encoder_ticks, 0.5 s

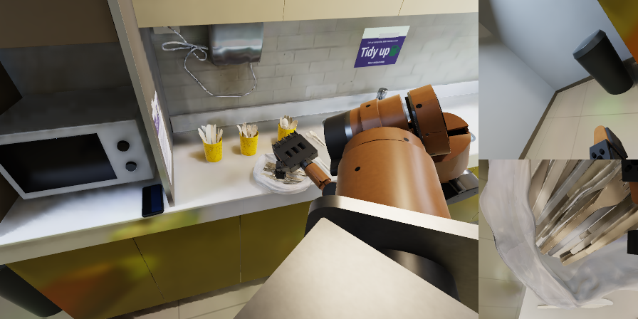R joints 60 -61 70 82 -92 -75 -58, 503 -729 38, 14 -24 -96, -54 79 -27, 5, tips -96 -84 138, -85 -98 140, -50 -96 128, -37 -90 43, -19 -109 34. L joints -83 -73 -134 34 -72 -84 40, 565 510 -243, 86 31 -41, 31 -95 -8, 151, tips -95 46 167, -183 208 116, -160 232 110, -37 90 43, -18 109 35. Torso joints 606. Base. Head -45 38. Camera 77 -41 687, 56 -55 -61, -71 -71 -1
2725,1349,2842,2982,996,1200,1383,5,-96,-84,138,-85,-98,140,-50,-96,128,-37,-90,43,-19,-109,34,1099,1216,527,2436,1225,1088,2504,151,-95,46,167,-183,208,116,-160,232,110,-37,90,43,-18,109,35,606,0,0,2048,1535,2480

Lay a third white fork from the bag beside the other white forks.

2717,1353,2847,2998,1000,1201,1376,4,-96,-84,138,-85,-98,140,-50,-96,128,-37,-90,44,-19,-109,34,1099,1216,527,2436,1225,1088,2504,151,-94,46,167,-183,208,116,-160,232,111,-37,91,43,-19,109,34,606,0,0,2048,1536,2479
